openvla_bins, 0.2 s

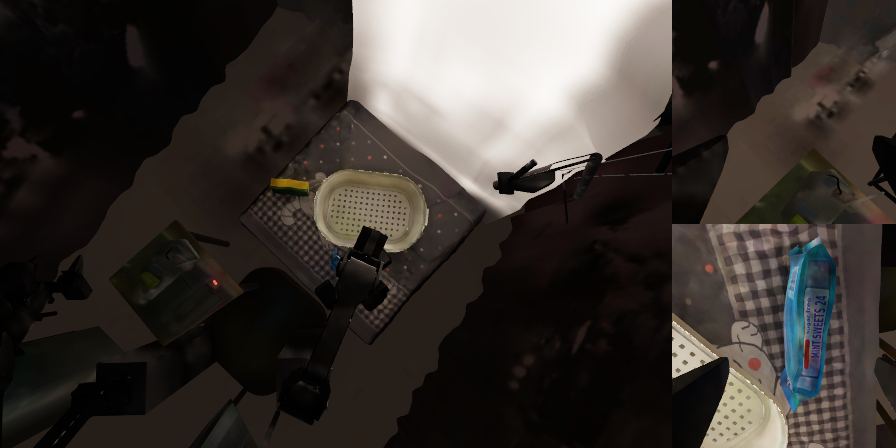R 39 128 976, -1 12 99, -79 60 -8, 86. L -599 79 845, 0 -68 73, 100 0 -1, 86. Camera 1119, 0 -12 -99

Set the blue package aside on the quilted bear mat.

126 129 137 127 129 130 239 128 128 128 128 128 128 255
